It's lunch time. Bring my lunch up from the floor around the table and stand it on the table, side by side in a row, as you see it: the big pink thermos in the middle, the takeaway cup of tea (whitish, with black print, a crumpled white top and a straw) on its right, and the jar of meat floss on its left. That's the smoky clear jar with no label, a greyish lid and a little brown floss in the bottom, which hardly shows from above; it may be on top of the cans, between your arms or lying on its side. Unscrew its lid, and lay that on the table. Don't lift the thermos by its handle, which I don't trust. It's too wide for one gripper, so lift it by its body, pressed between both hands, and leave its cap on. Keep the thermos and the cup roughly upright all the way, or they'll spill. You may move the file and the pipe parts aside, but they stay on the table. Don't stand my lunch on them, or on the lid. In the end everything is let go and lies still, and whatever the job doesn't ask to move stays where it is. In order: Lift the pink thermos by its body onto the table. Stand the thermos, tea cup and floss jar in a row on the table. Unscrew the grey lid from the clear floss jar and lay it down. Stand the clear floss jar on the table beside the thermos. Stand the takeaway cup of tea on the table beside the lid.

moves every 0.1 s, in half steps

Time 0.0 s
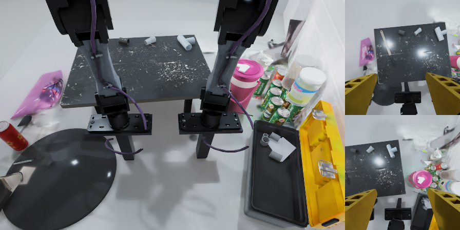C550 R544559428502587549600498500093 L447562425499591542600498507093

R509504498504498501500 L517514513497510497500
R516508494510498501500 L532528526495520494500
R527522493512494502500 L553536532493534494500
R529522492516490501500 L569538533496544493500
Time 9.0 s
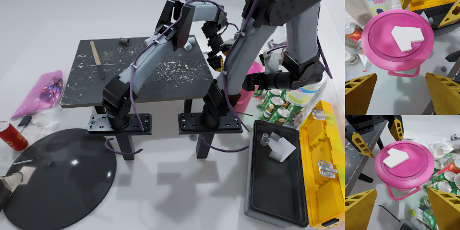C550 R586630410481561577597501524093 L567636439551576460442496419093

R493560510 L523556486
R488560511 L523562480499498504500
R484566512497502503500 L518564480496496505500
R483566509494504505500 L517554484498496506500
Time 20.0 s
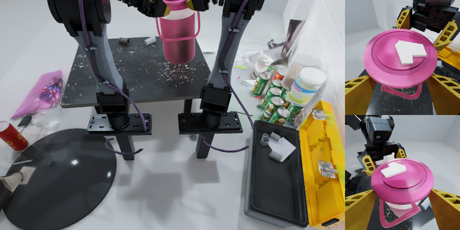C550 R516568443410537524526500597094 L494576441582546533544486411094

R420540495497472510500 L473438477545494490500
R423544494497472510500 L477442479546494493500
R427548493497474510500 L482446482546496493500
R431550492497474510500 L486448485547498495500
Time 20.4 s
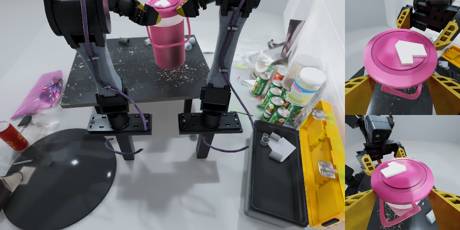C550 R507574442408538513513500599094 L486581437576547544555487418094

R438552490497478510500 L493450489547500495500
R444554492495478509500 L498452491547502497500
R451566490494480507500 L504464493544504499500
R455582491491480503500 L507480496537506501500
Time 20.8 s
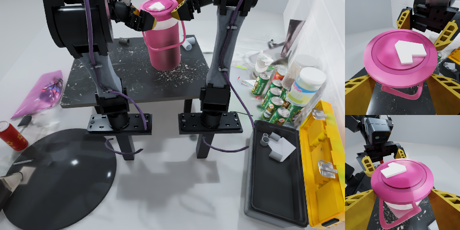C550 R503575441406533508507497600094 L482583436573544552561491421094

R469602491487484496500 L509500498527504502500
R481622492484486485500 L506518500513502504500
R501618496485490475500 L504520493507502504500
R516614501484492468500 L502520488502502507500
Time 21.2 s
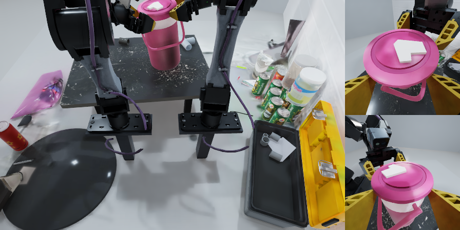C550 R501575442404527508508497600094 L481584436573542555562495422094

R522614502485492466500 L500520485500502506500
R531612501485492466500 L494514479500502506500
R537606496483492468500 L487506480504502507500
R536584490485492475500 L483496480508502507500
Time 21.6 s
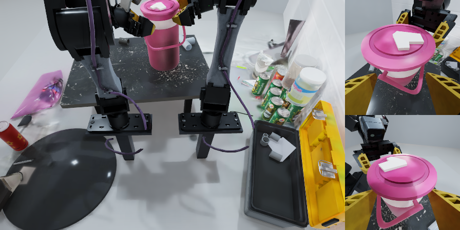C550 R505580443406533509508497600094 L480587434572545552562492422094

R531572488484490476500 L482488482513502506500
R525560487484490483500 L486482485515502506500
R525550487483492487500 L488478486517504507500
R527546485483494489500 L489472486517504507500
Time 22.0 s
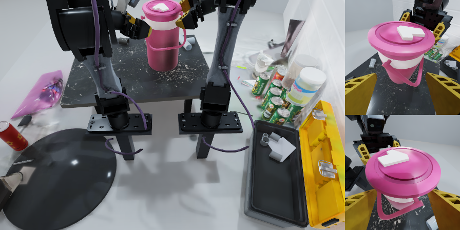C550 R507584443407537506504495600094 L477588432572546552562490422094

R527542485480496490500 L489470488519504508500
R522536488484496491500 L494466492521504506500
R517530492485498494500 L497466497521504506500
R512530493485498494500 L498466499521504506500
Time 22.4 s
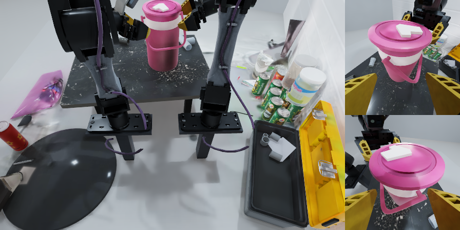C550 R509585441408539504503497600094 L476588430572546552562490422094

R512530495485498494500 L498468501519504508500
R511530497487498494500 L498468501519504508500
R511530497487500496500 L497468503519502508500
R511532497487500496500 L499470504519502506500
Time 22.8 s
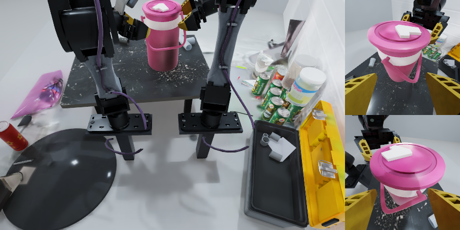C550 R509585441408540504503497600094 L477588430573546551561490422094

R511532497487500496500 L497472503519502506500
R511532497487500496500 L497472503519502506500
R511532497487500496500 L497472503519502506500
R511532497487500496500 L497472503519502508500
R509530497487500496500 L499472504519502508500
R506520495490498497500 L499474504517502507500
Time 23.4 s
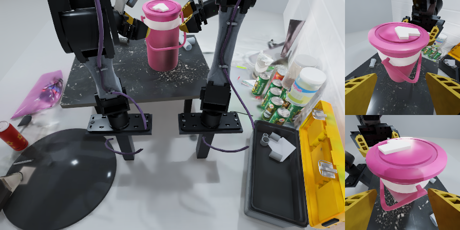C550 R510587442409541503503501600094 L476587430573545552561492421094

R502510494492498498500 L498476506515502505500
R500506494 L498478506515502506500
R501504496 L498478506515502506500
R501504496 L498478506515502506500
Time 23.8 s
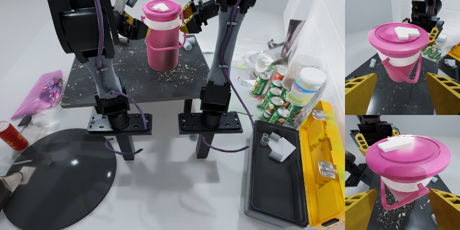C550 R510588441409541502503502600094 L477587430573545552561492421094

R501504498 L498478506515500506500
L498478506515500505500
L498480506513500504500
L496484507512500503500
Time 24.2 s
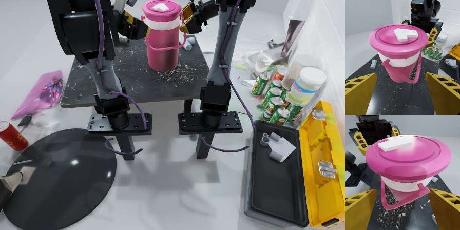C550 R510588441409541501503503600094 L477586430572545553561494421094

L498486508512500503500
L498486508512500503500
L498486508512500503500
L496486505510500503500
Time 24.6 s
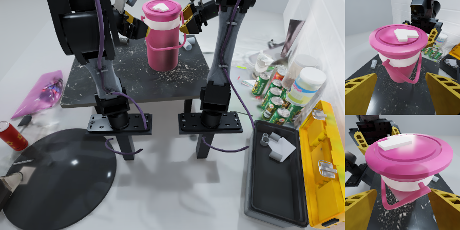C550 R510589441409541501502504600094 L477586430572545553561494421094

L498486506510500503500
L498488506510500503500
L498488506510500503500
L499488504508500502500
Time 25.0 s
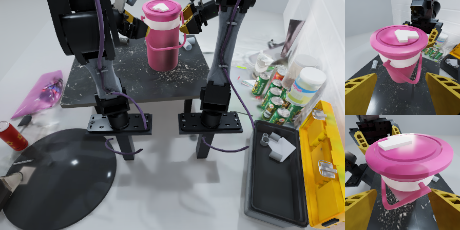C550 R510589441409542501502504600094 L476585430572544553561495421094

L499490504508500502500
L499490504508500502500
L499490504508500502500
L499490504506500502500
L499490502506500502500
L499492502
L499492502
L499492502
L499492502
L499492502
L499494502
R507496498502506499500 L499494502
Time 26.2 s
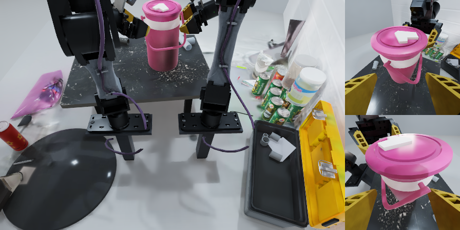C550 R510589441409542501502504600094 L476585430572544554561497421094

R516494496505512497500 L499494502
R537494496502520494500 L499496502
R551490496498528491500 L499496502
R569490500493536488500 L499496502
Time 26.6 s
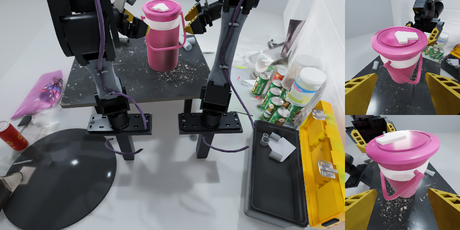C550 R517589441410543509513506599094 L476585430572544554561497421094

R577498500487542488500 L499496502
R584506500483544487500 L499496502
R585512502479546487500 L499496502
R585512502479546487500
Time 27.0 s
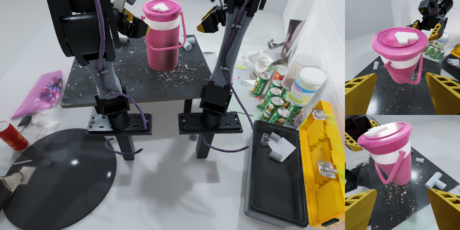C550 R530589442416549522533514594094 L476584430572544554561498421094

R585510500479546487500
R585508500481548486500
R587506501481548486500
R556502500489534488500
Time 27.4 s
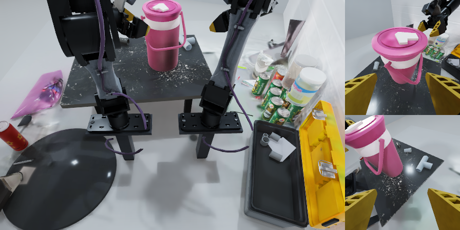C550 R546592442426557536557524579094 L476584431572543554561498421094

R559498505491532487500
R566490509494534484500
R559486511498530485500
R576486512497538482500
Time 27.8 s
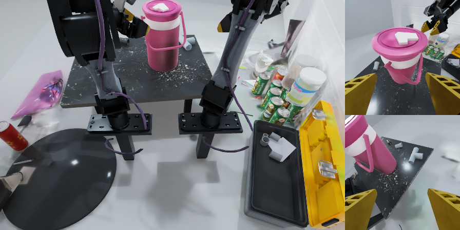C550 R554593442433562541567528568094 L476584431572543554561498421094

R582486512495540482500
R566484511499532483500
R571490513497534482500
R576500512492538485500
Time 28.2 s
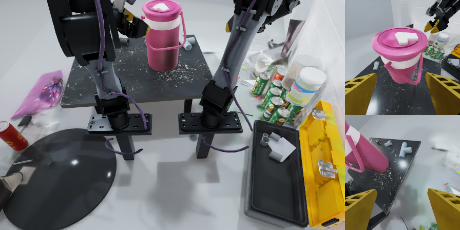C550 R564595442443568546579531552094 L476584431572543554561498421094

R567498512494532486500
R567502514496530486500
R558508515495526488500
R561514514493528489500
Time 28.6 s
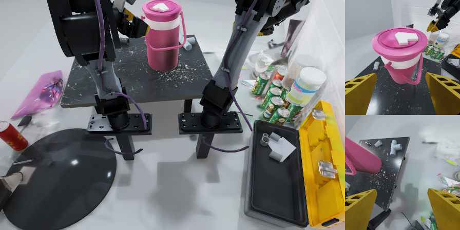C550 R572596441452573549587532539094 L476584431572543555561498421094

R565518513492528491500
R582518512491536489500
R597516510488544486500
R608514509487550481500
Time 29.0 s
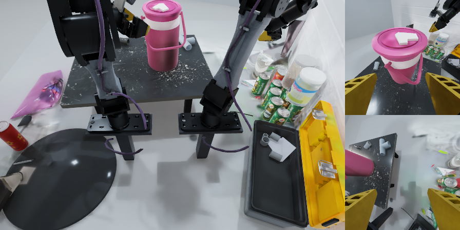C550 R582599440461578549592533521094 L476584431572543555561498421094

R612512508487552481500
R612514508487554481500
R615516507485554481500
R615514505485556481500
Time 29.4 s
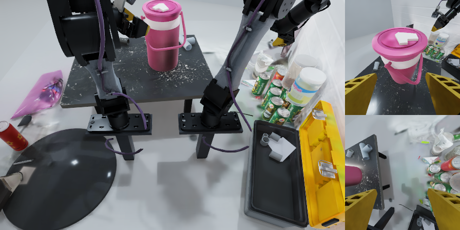C550 R593602438474584548595531498094 L476584431572543555561498421094

R616514503485556479500
R616512501488556478500
R616512501488556478500
R617512499488558478500
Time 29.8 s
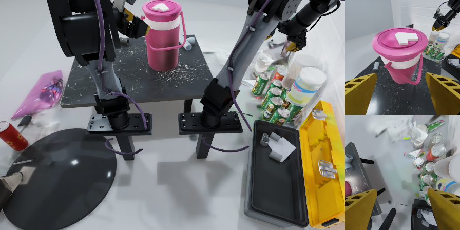C550 R608605436491590542592523468094 L476584431572543555561498421094

R619512500488558476500
R618512497488558476500
R618510496489558474500
R614510494490558472500
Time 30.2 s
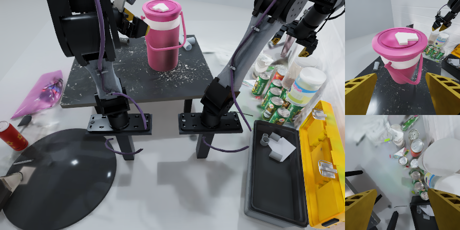C550 R621609434505594533582514445094 L476584431572543555561498421094

R607506492492556472500
R588500497495544475500
R582498499497540474500
R577496500499536475500
